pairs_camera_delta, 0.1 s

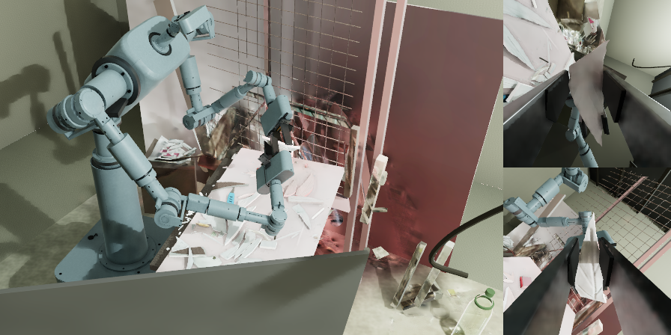R 68 -88 1883, -6 -80 60, 63 -50 -60, 25. L 119 -77 1925, 21 83 -52, 46 -55 -70, 43. Camera 1290, 0 -83 -56

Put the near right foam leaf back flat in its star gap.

R: position x=+0 y=+0 z=+0 rotation rx=+0.1 ry=+0.1 rz=-0.1 grip=-5 | L: position x=+0 y=+0 z=+0 rotation rx=+0.0 ry=+0.0 rz=-0.1 grip=+1
